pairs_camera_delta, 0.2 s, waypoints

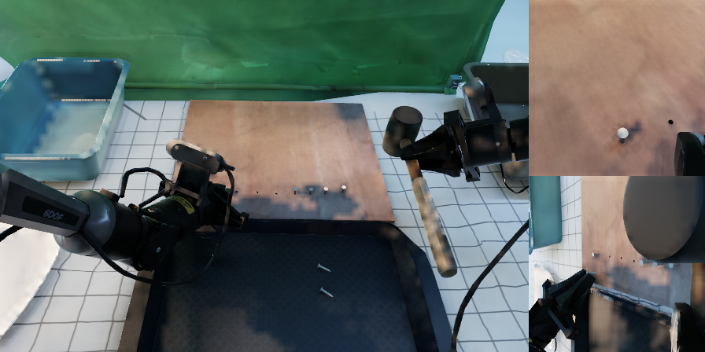R 233 -31 587, -80 14 58, 55 56 62, 19. L -66 27 621, 35 -19 92, 90 35 -27, 6. Camera 531, 3 -67 -74

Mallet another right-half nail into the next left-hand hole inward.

R: position x=+0 y=+0 z=+0 rotation rx=+0.0 ry=+0.3 rz=+0.1 grip=-19 | L: position x=+0 y=+0 z=+3 rotation rx=+0.3 ry=+0.5 rz=+0.4 grip=-5
